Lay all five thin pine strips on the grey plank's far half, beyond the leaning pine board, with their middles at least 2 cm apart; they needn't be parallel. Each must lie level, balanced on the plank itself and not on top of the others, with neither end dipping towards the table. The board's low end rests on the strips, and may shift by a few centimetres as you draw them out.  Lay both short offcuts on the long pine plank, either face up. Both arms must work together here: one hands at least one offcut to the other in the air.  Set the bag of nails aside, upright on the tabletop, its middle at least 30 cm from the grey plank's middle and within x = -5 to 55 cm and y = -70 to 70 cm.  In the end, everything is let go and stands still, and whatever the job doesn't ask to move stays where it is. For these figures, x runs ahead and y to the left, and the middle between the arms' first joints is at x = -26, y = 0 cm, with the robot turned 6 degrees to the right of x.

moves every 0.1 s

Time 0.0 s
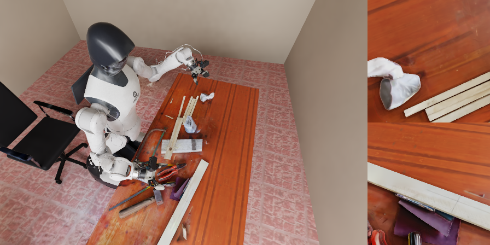C552 R484735341596526496495504400121e375761388 L542733530561559447435499424120e440737566

R500502509499498503465 L499501497500501500500
R500505517499496505465 L498502494501502500500
R500508535497492510476 L496504489502505500500e494487516
R499512548496490515494 L494505485502507501500e493482522
R500511559495488517500 L491510482504508502500
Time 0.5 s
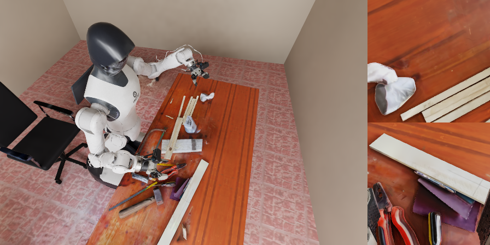C552 R483740355590544505505501400087e375759384 L540734525557560444429501429120e439733570

R500512563494486517500 L490511477503509501500
R500512564494486517500e505485459 L489510471503512501500e501483514
R500513563494486518500e513481452 L489509469504513501500e504477518
R498515563492485519500 L487513471506513502500
R500513564494485517500 L487513469505513502500
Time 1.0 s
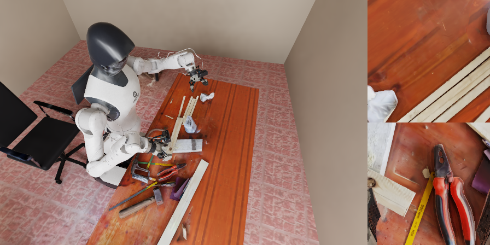C552 R482747387568571519529498404087e383751366 L535739511543565438416503445120e441727575

R499514563494485516500 L488510468504514501500
R498517558492486516500e552444451 L488510468504514501500e514486504
R498517557492487514500e559449470 L488511469504513501500e515485503
R499516556492487512500 L488512470505513501500
R498516558493487510500 L488511469504513501500
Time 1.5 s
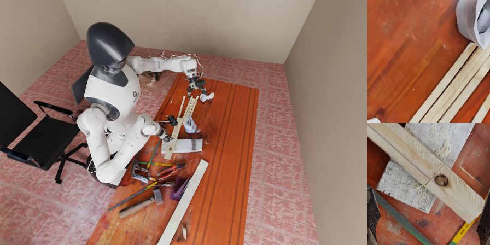C552 R481755417542588524550500414087e409730351 L528745496527571434406505467120e449722574

R498517559494487509500 L489509469504513501500
R497519559495487508500 L489509468504513501500e521494491
R497519559496487507500 L489509467503513501500e521492491
R495520560496488506500e542490538 L489510470504513501500
R494521560496489505500e539490541 L489510469504513501500
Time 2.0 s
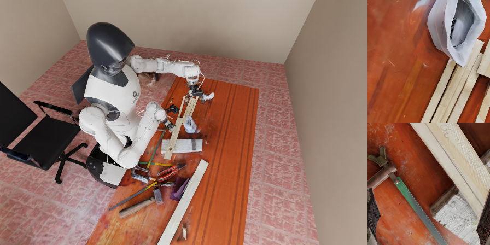C552 R480764447524594524568501427087e433724366 L522750481510576435401504490120e459721568

R494522558496488503500 L488509468503513501500
R494523558496488503500 L488509468503513501500e522492484
R494523559497488503500 L490509470503512501500e522488486
R493523560497489503500e522492553 L492508475504511501500
R493522556497490503500e519487551 L493506479503509501500
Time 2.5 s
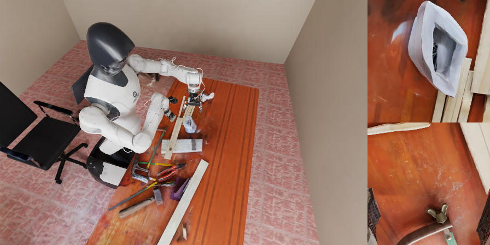C552 R477775477514596524581502442087e445722390 L517754467495579439401502511120e469720559

R496520550496490502500 L493505482502507500500
R498515537497493501500 L496504488502505500500e511487496
R497511526498495501500 L497503491501504500500e510483500
R498506512e504490512 L501502498
R499502504e504491502
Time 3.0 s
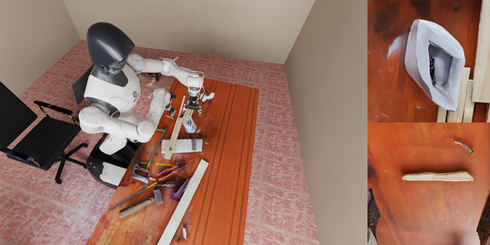C552 R476780491510597522587502450087e448719405 L515756462491581441402502518120e473717556

R503500498
hold
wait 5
R500504499 L499506501504501500500
R501507499 L499511501509502499500
R501514498 L497522501516503497500
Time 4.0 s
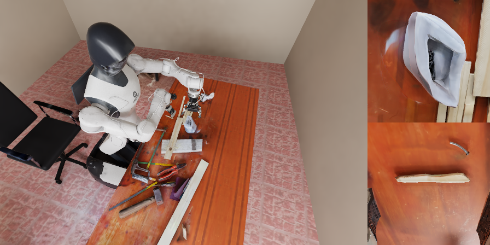C552 R477782491511597521587501450087e448719405 L516760463491586450402502520120e474716554

R501520497e500499498 L497530502521504495500e517486481
R500520497e501498498 L496542501517504496500e512492484
R502516497 L499549502511502497500
R500511499 L497549501505500500500
R498509500 L496543500
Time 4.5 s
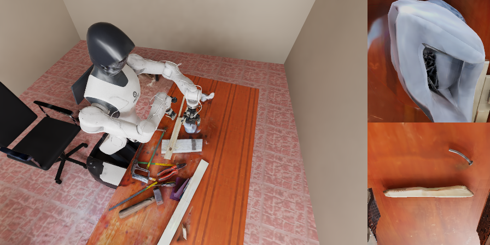C552 R477790490511597521587501450087e448719405 L515781464495595469403503524120e478717547

R499508501 L498530501e500502497
R499507500 L497520501e503496499
R499504501501499501460 L501509503501500500460
R499502501501499501460 L501503502501500500460
R500502499500500500460e502496499 L501500500500500500460
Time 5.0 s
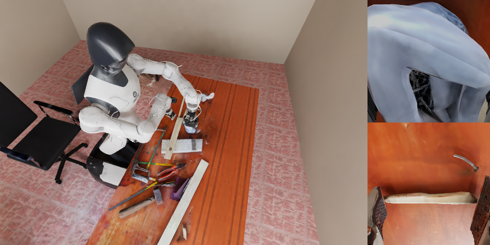C552 R477791490510597522587502451075e448720406 L515787464494595469403502524089e478718547

R500502498500500500460e502496499 L501500500500500500460
R500502497499500500460 L500500500500500500460
R499502498 L500500500500500500460
R499502498 L500500500500500500460
R499502498 L500500500500500500460
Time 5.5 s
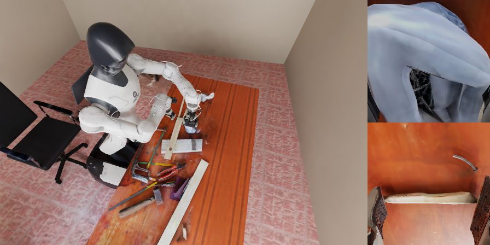C552 R477791490510597522587502451075e448719405 L515787464494595469403502525084e478717547

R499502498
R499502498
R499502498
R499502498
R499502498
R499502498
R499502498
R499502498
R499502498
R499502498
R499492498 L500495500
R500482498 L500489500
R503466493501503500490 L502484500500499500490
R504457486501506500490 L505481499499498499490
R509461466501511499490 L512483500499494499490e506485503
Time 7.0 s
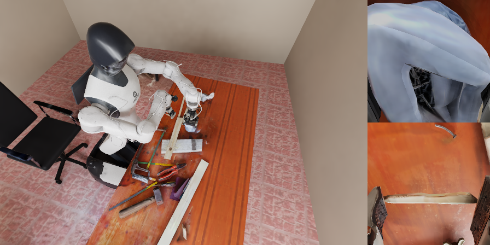C552 R478779484511597520583502445075e450714399 L515783464494595470402501522082e478716547

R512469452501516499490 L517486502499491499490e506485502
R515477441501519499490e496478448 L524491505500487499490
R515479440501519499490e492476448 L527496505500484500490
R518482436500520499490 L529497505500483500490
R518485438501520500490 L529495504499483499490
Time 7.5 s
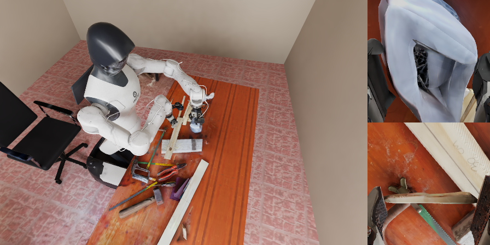C552 R484769454517597515559502419075e446706376 L527780465502595468400501497063e480712547

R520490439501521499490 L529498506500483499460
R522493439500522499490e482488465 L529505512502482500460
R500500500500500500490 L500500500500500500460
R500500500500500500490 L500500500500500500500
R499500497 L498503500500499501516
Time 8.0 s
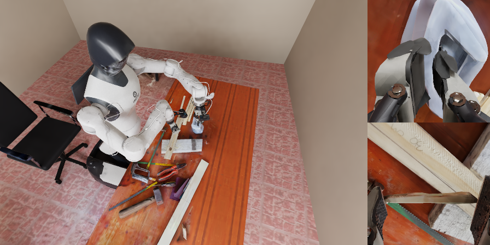C552 R488769440519597511544502410075e442704367 L532774463507593465401503487006e481711546

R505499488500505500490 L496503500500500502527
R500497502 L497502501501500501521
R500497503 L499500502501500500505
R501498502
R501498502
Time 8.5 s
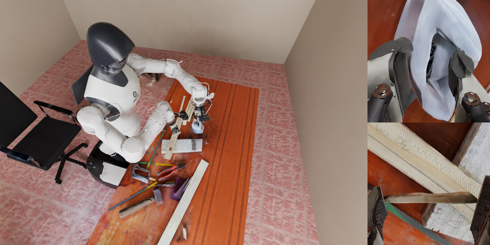C552 R488768439520597511542502409075e441703366 L531775463506594466401502487029e481711546

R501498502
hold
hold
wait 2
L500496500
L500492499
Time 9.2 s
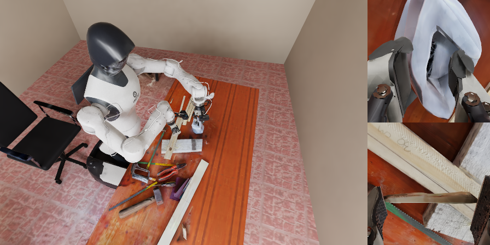C552 R489768439520597511542502409075e442703366 L531774464506594466401502487029e481711546

L501483499
L501476499
L501474494494506500540
L500475490489511500540
L501478489487513500540e501491504
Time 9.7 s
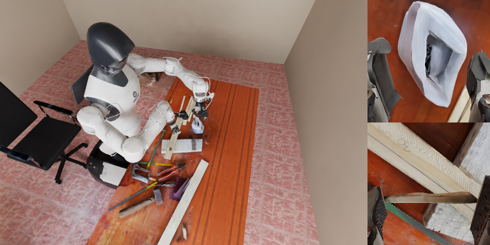C552 R489768439520597511542502409075e442703366 L530763461501590456400501499066e482708547

L501479488487514500540e502492501
L501484491489513501540
L501487492490511501534
L502490493493507500518
L502493495496504500507
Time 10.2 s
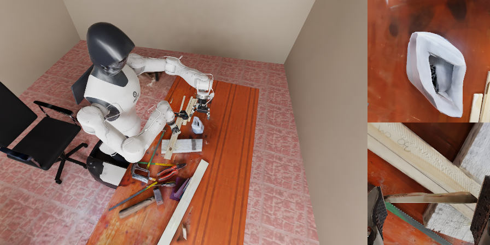C552 R489768439520597511542502409075e442703366 L530757457491582443402502518119e482706547

L501496497498502500500
L501498498
hold
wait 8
L499505503504499500500
L499511505508498499500
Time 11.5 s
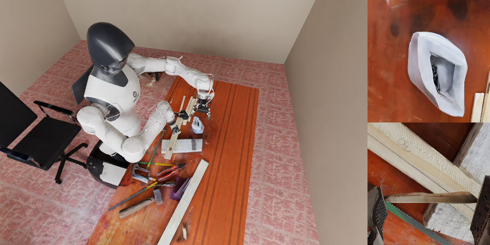C552 R489768439520597511542502409075e442703366 L531757457491583445402501518120e483706545

L498522509516498497500
L497531512522497496500
L496541509517498497500
L496549505510499499500
L496550504505499501500
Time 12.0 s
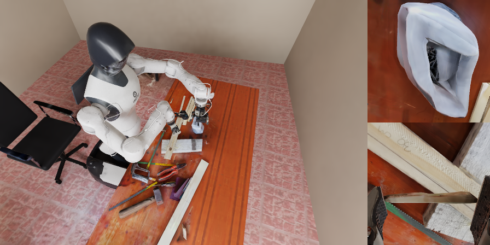C552 R489768439520597511542502409075e442703366 L530776462497594467401502515120e484709540

L497544501e498512492
L498530501e499506495
L498520502
L499509501501500500460
L499504501501500500460
